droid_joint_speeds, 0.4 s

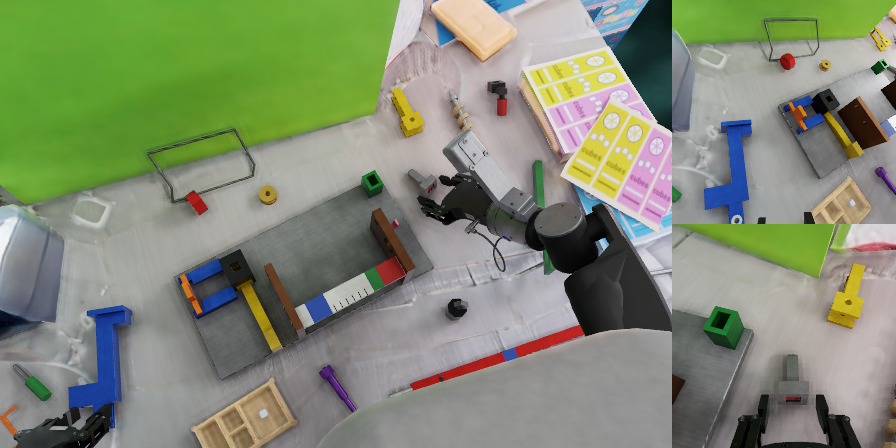R joints -14 10 4 -91 -11 25 31, 423 -212 21, 65 31 -69, 42 -91 0, 44. L joints -64 114 111 -125 -76 16 -14, 238 335 174, 42 -39 -82, -32 -91 27, 37. Camera 117 64 928, 32 -11 -94, -32 -95 0

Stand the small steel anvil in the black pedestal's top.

[0.01, -0.02, -0.01, 0.02, 0.00, 0.00, -0.04, 1.00, 0.00, 0.00, 0.00, 0.00, 0.00, 0.00, 0.00, 0.47]
